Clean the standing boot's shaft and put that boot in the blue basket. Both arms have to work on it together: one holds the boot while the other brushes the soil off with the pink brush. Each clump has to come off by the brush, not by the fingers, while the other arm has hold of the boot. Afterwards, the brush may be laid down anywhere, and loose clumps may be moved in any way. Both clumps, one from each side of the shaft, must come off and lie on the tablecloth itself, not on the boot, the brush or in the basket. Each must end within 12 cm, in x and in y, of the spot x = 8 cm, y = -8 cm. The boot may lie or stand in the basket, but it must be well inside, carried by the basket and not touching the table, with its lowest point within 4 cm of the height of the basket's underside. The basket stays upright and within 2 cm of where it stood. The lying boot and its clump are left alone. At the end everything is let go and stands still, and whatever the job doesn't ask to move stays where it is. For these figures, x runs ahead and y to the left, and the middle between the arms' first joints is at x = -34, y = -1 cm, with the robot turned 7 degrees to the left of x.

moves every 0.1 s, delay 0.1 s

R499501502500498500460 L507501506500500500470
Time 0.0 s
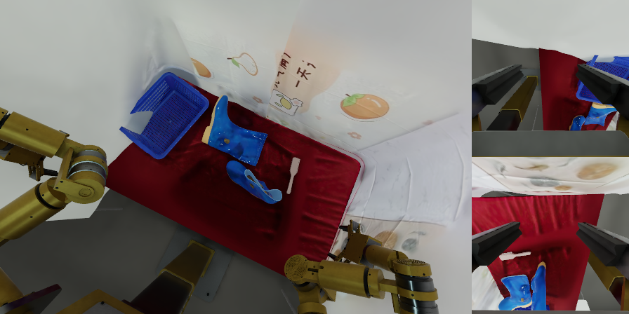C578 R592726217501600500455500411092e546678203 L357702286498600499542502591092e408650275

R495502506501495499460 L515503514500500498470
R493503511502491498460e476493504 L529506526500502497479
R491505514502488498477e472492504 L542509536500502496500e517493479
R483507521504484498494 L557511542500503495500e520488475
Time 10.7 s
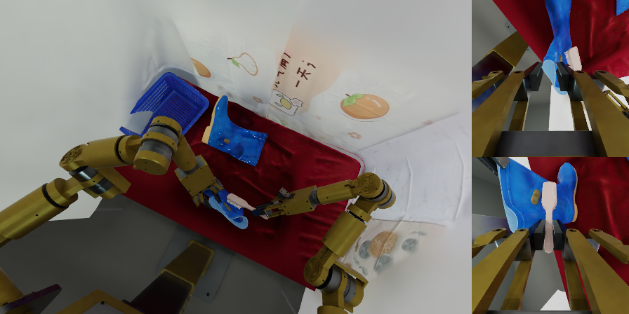C578 R519716244432571480553566554012e560671204 L484705251519590462583506556025e405645275

R499496500 Le498492503
L499501505
hold
hold
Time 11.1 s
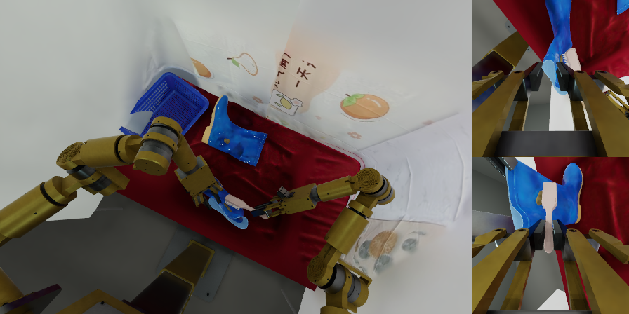C578 R519715244431570479551567554013e560668205 L484705250519590462583506556025e404643276

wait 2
L499499500
L499498500
L497498501497500500490
L495497501495500500490
L494497502495499501490
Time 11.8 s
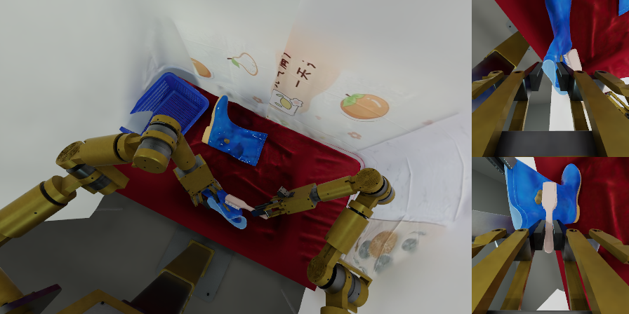C578 R519715244431570479551567555013e561668205 L482705251518590460583508556025e404644277

L494498501496499500490
L495500501496500500490
L495502502496500500490e494499507
L497503501497499500490e494499506
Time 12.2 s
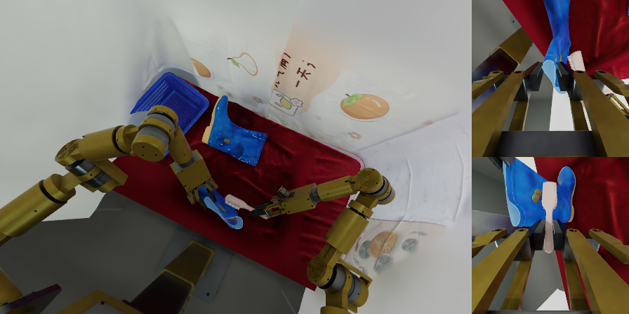C578 R519715244431570479551567555013e561668205 L480704250519586453582513556025e401645279

L496505503498500500490
L497505501497500500490
L497505500
L498504500
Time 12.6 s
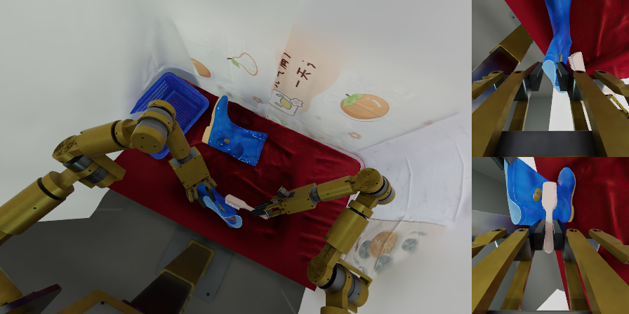C578 R519715244431570479551567555013e561668205 L478705252519585451582514556025e399646281

L499504500499500501490
L499503500499500500538
L500501499499500500538
L499502500500500500532
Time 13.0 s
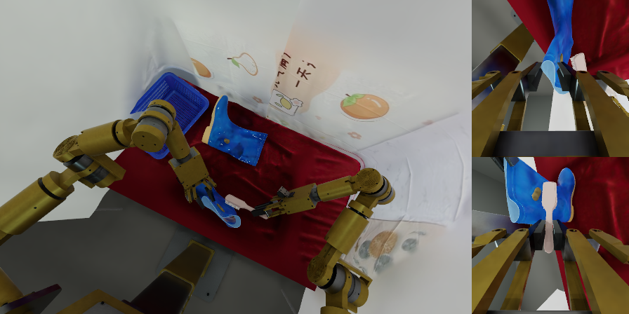C578 R519715244431570479551567555013e561668205 L478707251518584450582515556049e399647281

L501500500500500500513
hold
hold
hold
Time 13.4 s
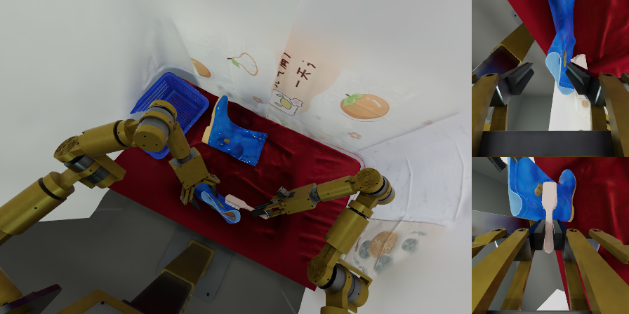C578 R519715244431570479551567555013e561668205 L478707251518584449581516556061e399647281

hold
hold
hold
hold
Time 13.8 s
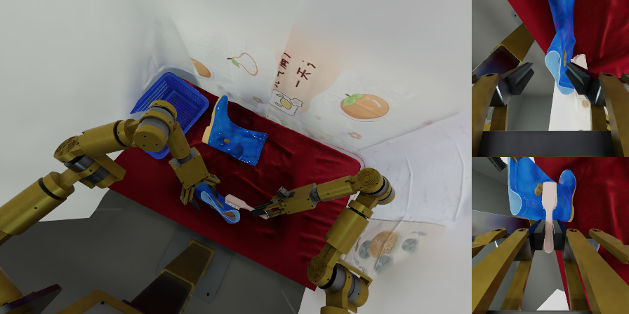C578 R519715244431570479551567555013e561668205 L478707251518584450582516556061e399648281

hold
L500502501501499499500
L500503503501498497500
L498507505501496495500
L497510506502494493500
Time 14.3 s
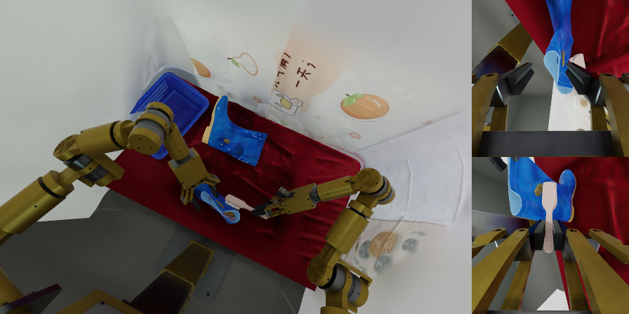C578 R519715244431570479551567555013e561668205 L478707251522585451581512558061e396650283

L496512508503494492500
L496513508503494492500
L496513507502494492500
L496512506502494493500
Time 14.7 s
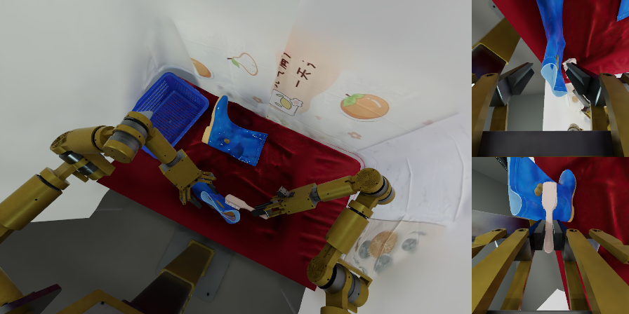C578 R519715244431570479551567555013e561668205 L478712254538582458575498566061e383663289

L496509505501496496500
L497506503501498497500
L499503502500498499460
L498502500500500500460
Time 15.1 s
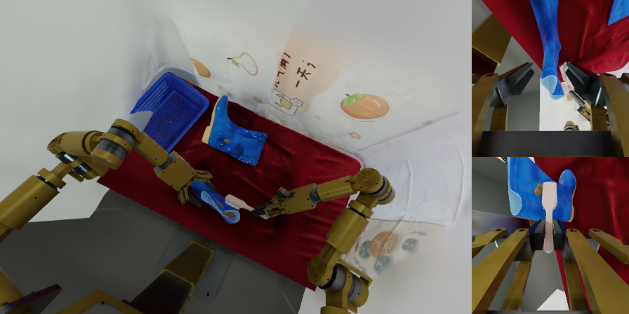C578 R519715244431570479551567555013e561668205 L477714256544581461572494569050e376669291

L499500500500500500460
L500500500500500500470
L500500500500500500476
L500500500500500500476
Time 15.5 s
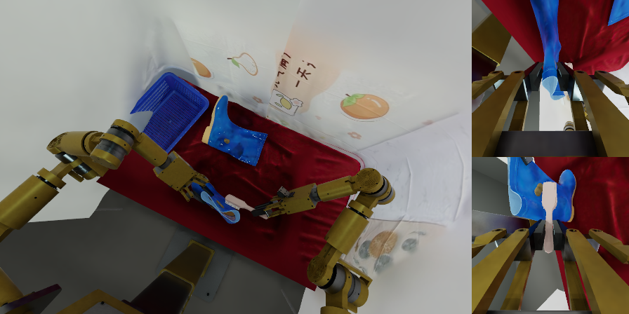C578 R519715244431570479551567555013e561668205 L477714256544581461572494569025e376669291

L500501500500500500476
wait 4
L500498498
L500496497501500502490
L503493495502501503490
L506489493503502503490
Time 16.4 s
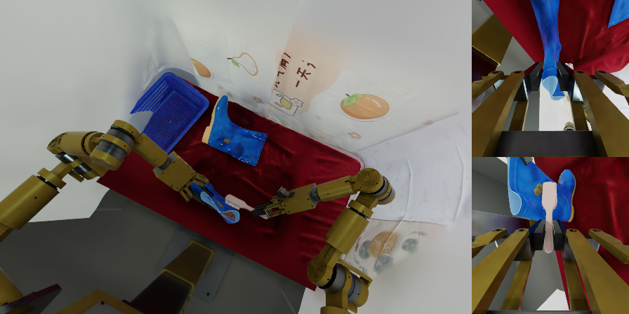C578 R519715244431570479551567555013e561668205 L477714255542583462572495569025e379666290

L509486491503502505490
L511485490504502506490
L511485490504503505490
L510487491504504505490
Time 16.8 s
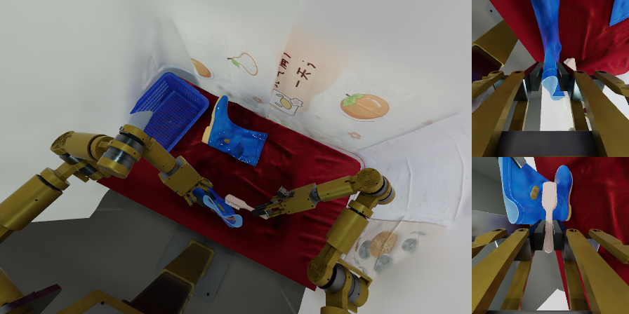C578 R519715244431570479551567555013e561668205 L480709251533588465575498567025e389657287

L508491495503504505490
L507493497502504505490
L504495500500505504490
L502496501499505504490
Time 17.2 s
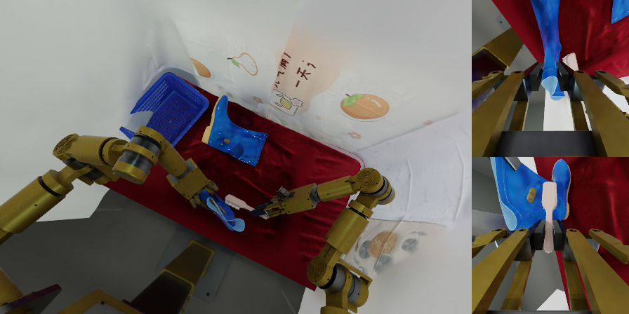C578 R519715244431570479551567555013e561668205 L482707251525590466578502562025e397649283

L501497502499504503490
L502498503499503502490
L502499503
L502498502500501501490
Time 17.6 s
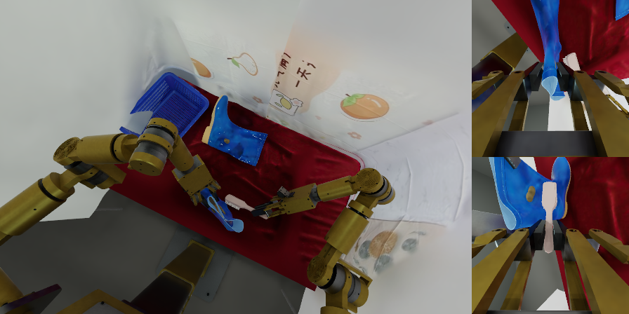C578 R519715244431570479551567555013e561668205 L482707252520591463581506558025e401644279

L501499501
hold
hold
hold
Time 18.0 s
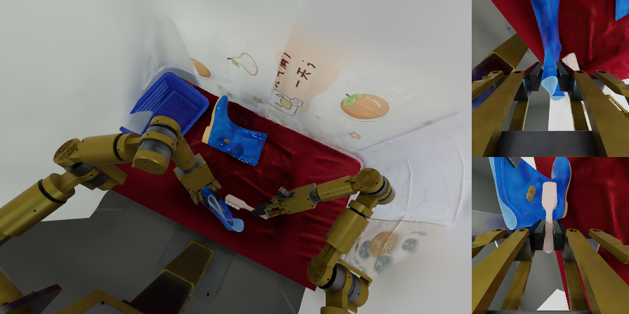C578 R519715244431570479551567555013e560668205 L482706252519591463582506557025e402643278

R498499498
R495498497
R492496495
R489495493
R491494494
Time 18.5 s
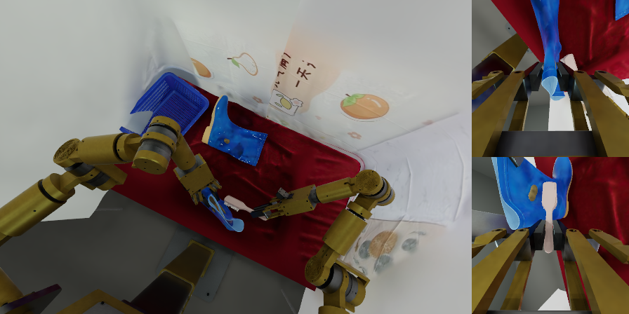C578 R517714242432570479551566555013e559670205 L482706252519591463582506557025e403643278

R494492494
R497491495
R499491496e506501498
R501490498e509499498
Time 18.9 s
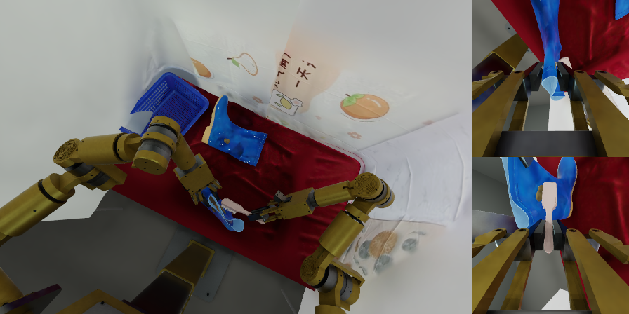C578 R515710240432570479552567553013e557671204 L482706252518591463582507556025e403643278

R504491497
R506489501502499497490
R507489504504498495490
R511488509507497492490
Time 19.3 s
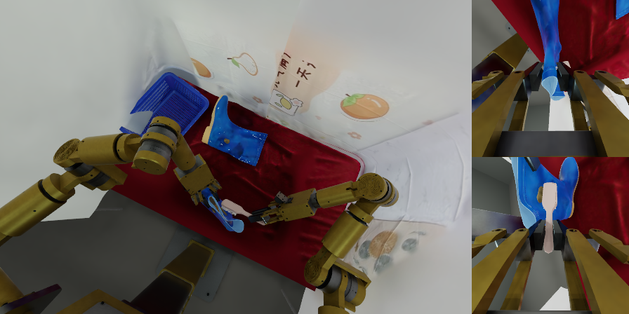C578 R517705240434572479552564557013e559668205 L482706252519591463582506557025e403643278

R515488512509496489490e509480504
R512489511507497490490e510482503
R511492508505498492490
R506496504503499496490
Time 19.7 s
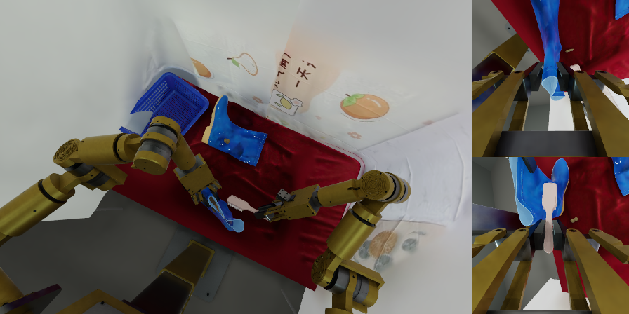C578 R522702243446582484557550565013e561663206 L482706252519591463582506557025e403643278

R502498502
hold
hold
hold
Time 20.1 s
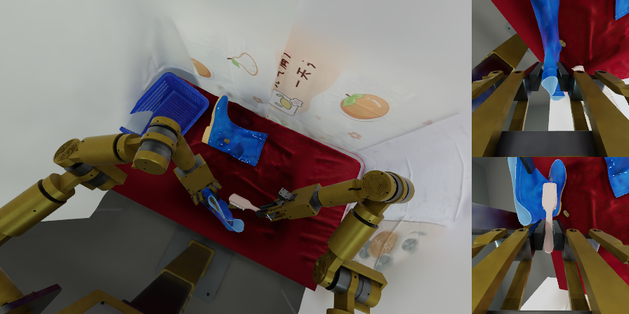C578 R522701244446583485557549566013e562661207 L482706252519591463582506557025e403643278

R499495499500499498490
R499489499501499496490
R499477498503498491490
R497468498505497487490
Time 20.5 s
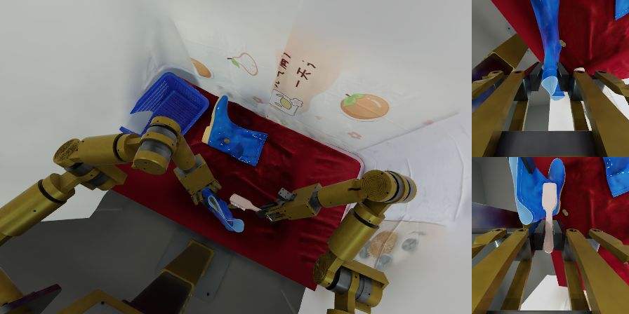C578 R523697243453587485560544567013e561656208 L482706252519591463582506557025e403643278

R496461499506496486490e497461506 L502499500
R497460498506496485490 L504498501501500499490
R499461496507496484490 L508497501502500498490
R497461495507495485490 L510497502503500497490e499492501
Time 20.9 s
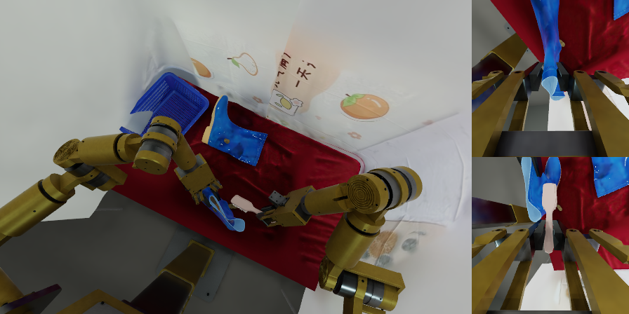C578 R521681242473596490564525573012e559642210 L484706253520591464582504557025e403642277

R495471489510495487490 L513496502503501496490e498492502
R491478482512494489490 L514495506504500495490
R490488476514492490490 L515496504504500495490
R488494472516491492490 L514497503504500496490
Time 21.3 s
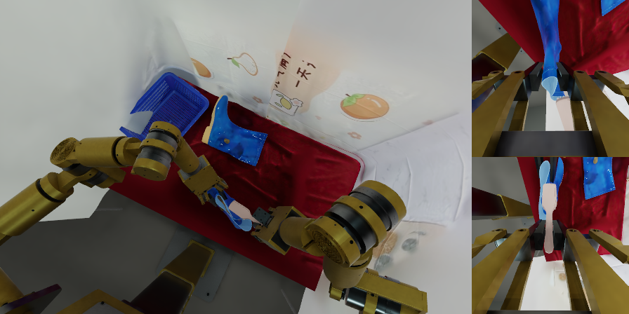C578 R517672235487599502561506579012e559632209 L490704253525591468582497557025e403640278

R488497471517490492490 L515498502504500496490
R488497472516492492490 L515498502504501495490
R489504478514493491490 L515499503504501495490
R491511485512494489490e482488500 L515501503504500496490
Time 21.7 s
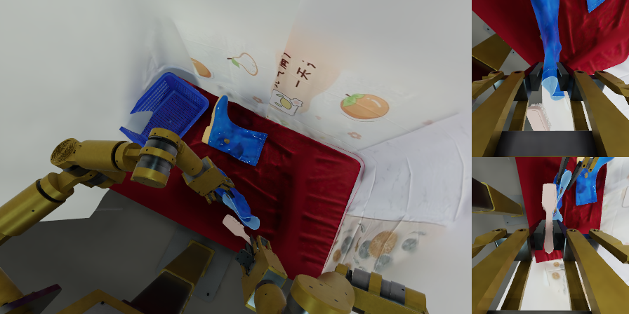C578 R512672222499597526550478584012e556628209 L497703255532591474582487556025e403640277

R493521492509497488490e480492500 L513501502504500496490
R497528499507500487490 L511500501503500496490
R498530500505501487490 L507501501
R497530500505501487490 L505501501501501499490e499494501
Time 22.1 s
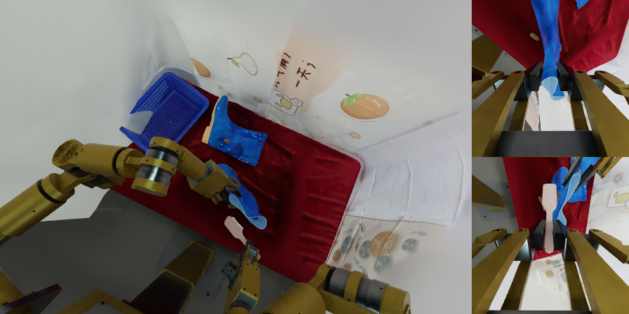C578 R510682221517592536544460581012e548626209 L502703255537590478581481556025e404640277

R497522499504501491490e485493499 L503500500e498493502
R498515498502500494490e495485497 L500500503
R502504502502500496490
hold
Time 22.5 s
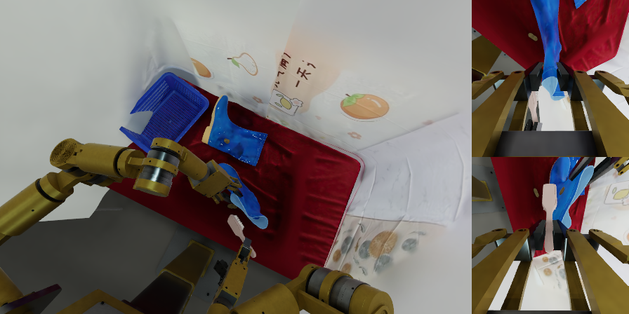C578 R510689220526588539540453579012e543626209 L502704256537590478581480555025e403639277

hold
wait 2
R501500504
R503500508501498499490
R506499512503497498490e514483496
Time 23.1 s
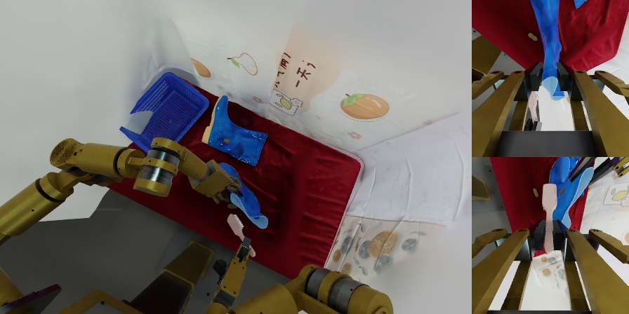C578 R510689222526588540538452579012e544624209 L502704256537590478581480555025e403639277

R508499516504497498490e518478495
R509499516503499498490
R506503511
R503507507e510492497
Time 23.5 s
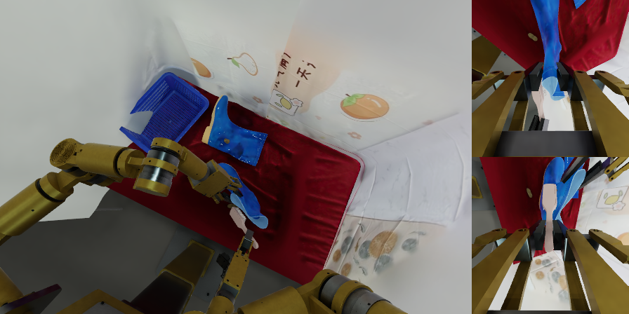C578 R512689228526586544535449578012e548619208 L502704256537590478581480555025e403639277

R502509506e509491497
R503508506
R501510504
R500509495499500501490
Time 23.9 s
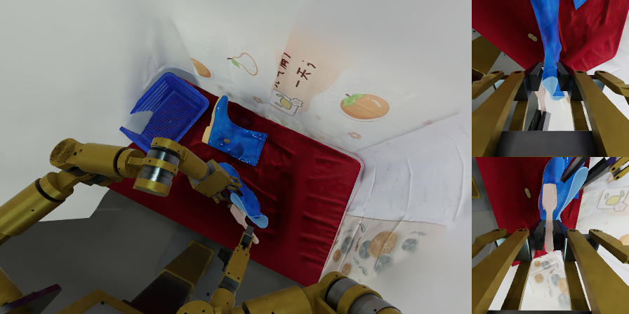C578 R512693230526586544535449578012e550618207 L502704256537590478581480555025e403639277

R500507487499501502490
R500504477498503503490e498495499
R500502469498503503490e497492498
R501499476499502502490
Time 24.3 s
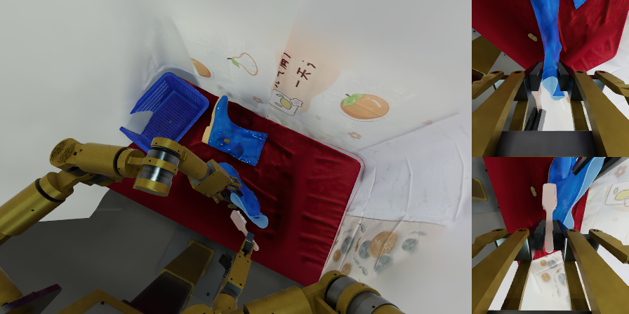C578 R513696220525588541541453578012e550619207 L502704256537590478581480555025e403639277

R500500482499501502490
R499500491
R499500498e500495499
Re500495499
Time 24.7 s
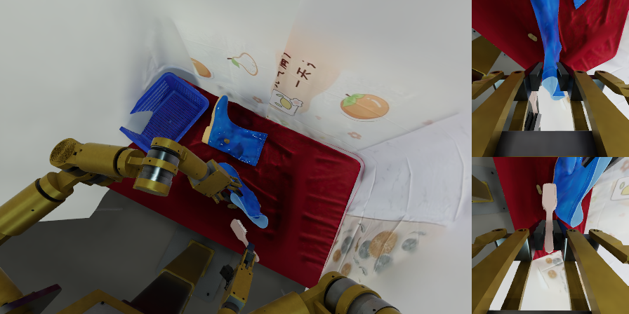C578 R512696216523589540542454578012e550618207 L502704256537590478581480555025e403639277

hold
hold
hold
L501499500e501503499
L502497500501500499490e504510495
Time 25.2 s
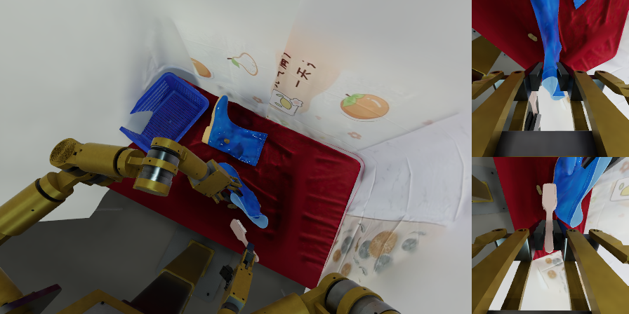C578 R513696216523589540542454578012e550617207 L502703256537590478581480555025e404641276

L502497498e508519491
L501501497e510523487
L500504494e510521486
L498505494498500501490e507515490
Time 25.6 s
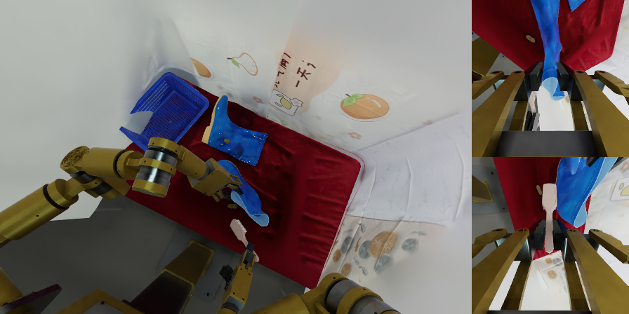C578 R513696216523589540542454578012e550617207 L503702257538590480581478555025e406645273

L499503496e504506495
L501500497
hold
hold
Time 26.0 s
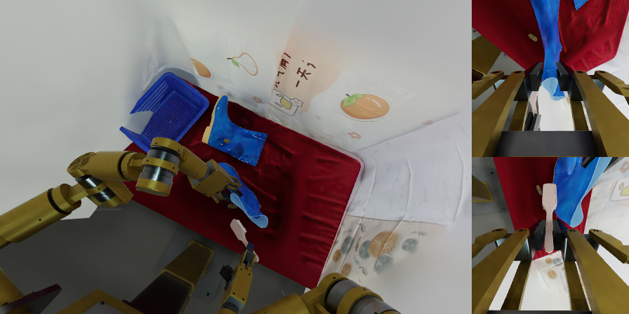C578 R513696216523589540542454578012e550617207 L502704256537590478581480556025e407649271

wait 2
R502502500500501500490 L495498503500498500490
R503504501501503500490 L490496506499497500490
R505508501502506502490 L482493513499494501490
R507510501503508503490e505500499 L475491518499491501490
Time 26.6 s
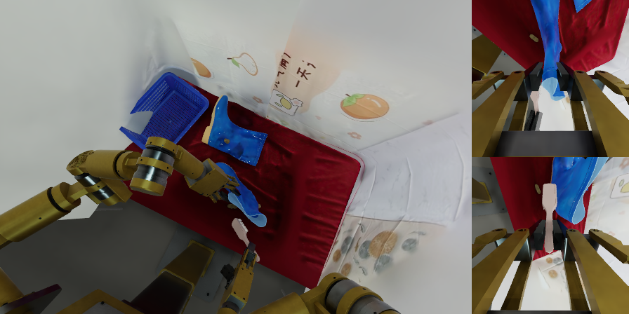C578 R514697216524588540547453575012e550618207 L498702258537590479578482560025e404650275

R510515501504510503490e504502500 L467486524499489501490e473501529
R514517503505512503490 L461484529499487501490e470498530
R516520506506514504490 L460479538500486501490
R516522509506516504490 L462478537499486501490
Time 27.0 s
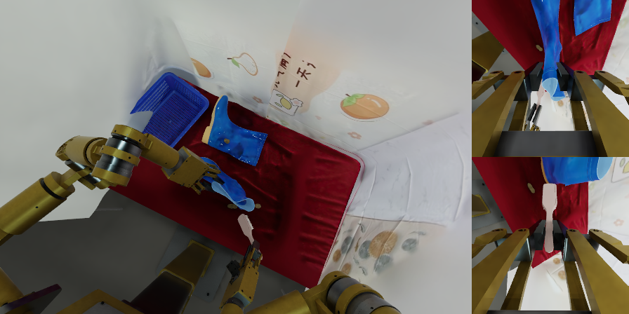C578 R519704218527586543563451560012e553621207 L483695269539591485566484574025e395650284

R519524514507518505490 L464474537499487500490
R520525518507519506490 L467472538500488500490
R523527524508521506490 L471473541500488500490
R525528528508522506490 L474475542500487500490e487491509
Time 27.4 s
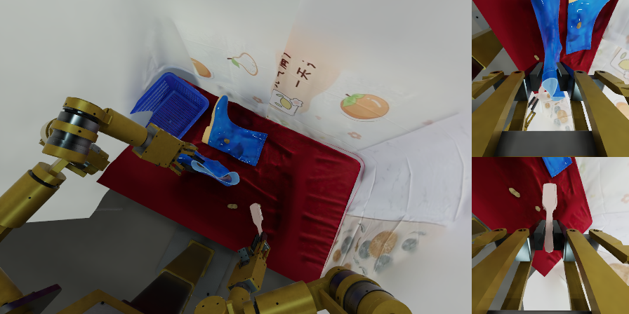C578 R527714227532584544581451533012e558629208 L469685284540591491551485585025e386647292

R526529529508523506490 L475480543499485500490e489495507
R527529531509524506490 L477486541498484500490
R526530531508523507490 L477492544497482500490
R526529531508523507490 L477495546497481500490
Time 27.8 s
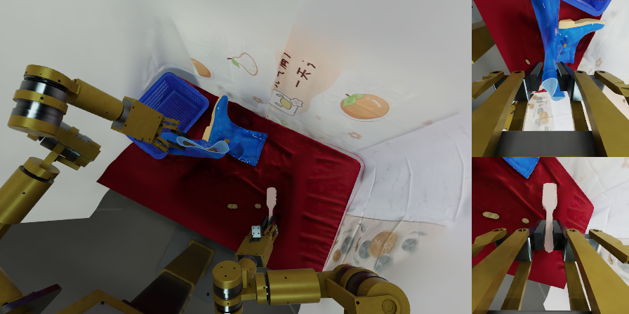C578 R536725241539581544591458497012e565638207 L458678304541591501528487595025e383645294

R526528528509524506490 L480500542496480500490
R525528527509524507490 L482501540496480500490e512507493
R525528526508523507490e508532494 L482501540496480499490
R526527524509524507490e505532494 L482500541497480499490
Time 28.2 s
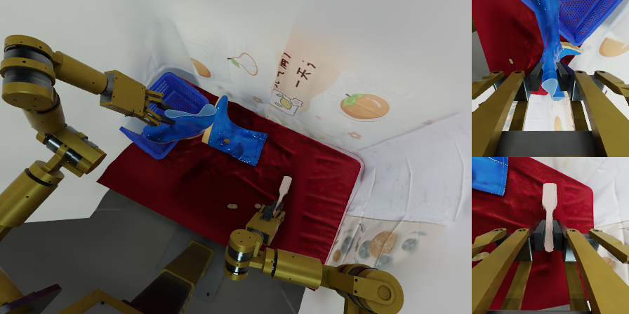C578 R547736254546579541587471460012e568648205 L449678323539592508498492600025e386648292

R523529520509525508490 L481500542497478500490
R523527520509525507490 L481500542498478500490
R522525519508524507490 L484499539498479499490
R520524518508522507490 L484500538498479499490
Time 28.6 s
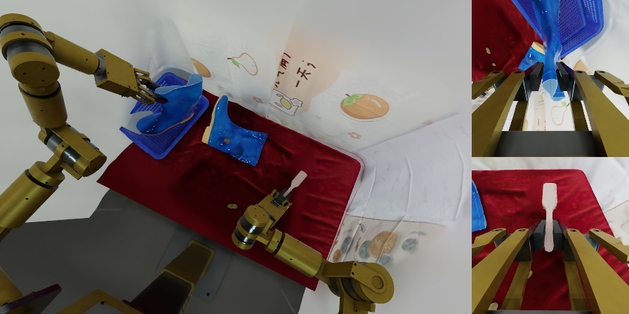C578 R557747264551579534568488427013e569658203 L440678341535592518465495594025e389646291

R517519515507518506490 L487500530498483499490
R513516511505515504490e494517497 L490499524499486499490
R509511508504510503490e494514498 L494499517499490499490
R504510503502507503490 L497499510499494500490
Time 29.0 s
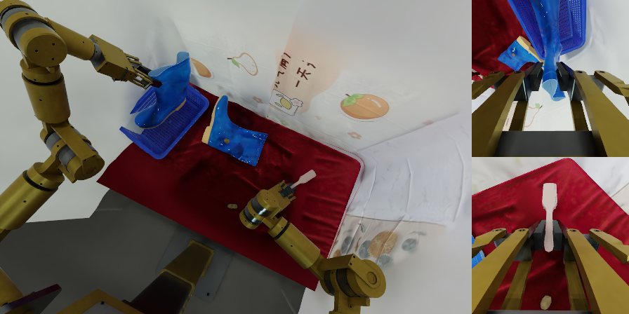C578 R563753269552580530551499414013e567663202 L435679353531592524446497584025e392644290

R503504502501503501490 L499499504
hold
hold
hold
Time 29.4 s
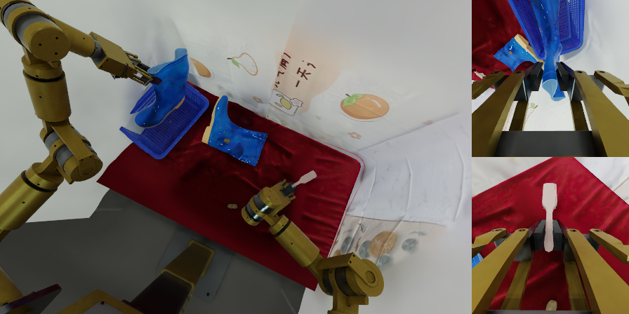C578 R564754270552580529548500412013e566665202 L435679354530592524444497582025e393643289

hold
R500504500500500499490 L500506499
R500507500501500498490 L500512498501500499490
R499514499502500495490 L499525496
R499519499503500493490 L499536495501501499490e510536487
R496522498503499494490 L499543493500501498490e511540482
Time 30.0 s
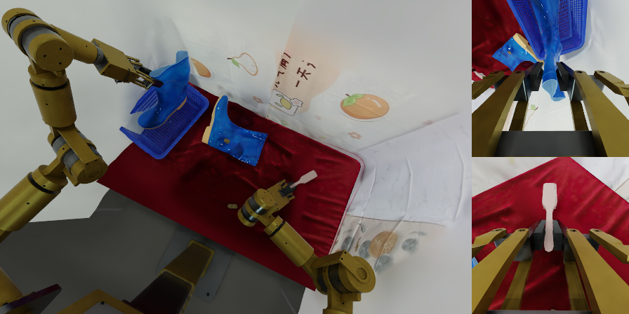C578 R564759270558575532547501412013e562668202 L434687353532591527444495583025e394652287

R496521497503499495490 L502545490499500497490
R498517497502499495490 L500541492
R498513498501499496490 L498539493501500499490
R498508499 L497531495e504527483
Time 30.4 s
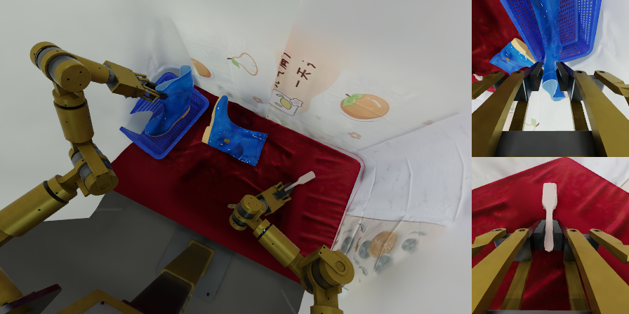C578 R564765270563570535548501412013e556674201 L435703350535590527444497583025e396667280

R498505499500500499490 L496525494500500499490e505519485
R499502500 L498516493501500497490
L494514493503500497490
Re501505498 L491511492503500496490
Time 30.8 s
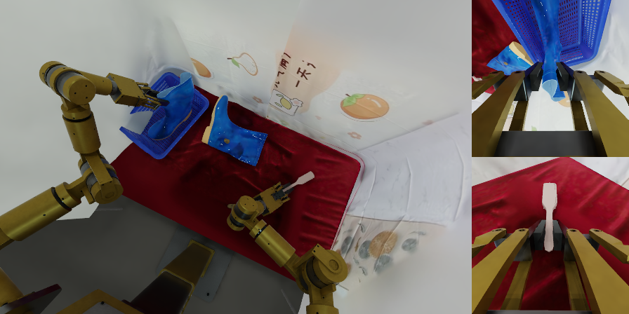C578 R564767270563569535548500412013e554675200 L432710348538588529444497583025e396676275

Re501505498 L490509491503500496490
R499502498 L492506494503500497490
L495505495502500498490
L498503497
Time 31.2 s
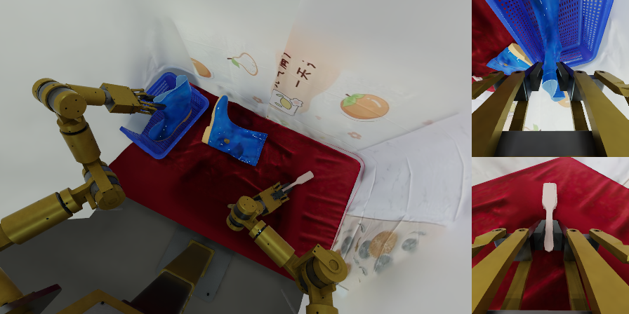C578 R563767270563569535549501413013e554676200 L429713346542584533444496583025e395682271

L500501498
L500501499
hold
hold
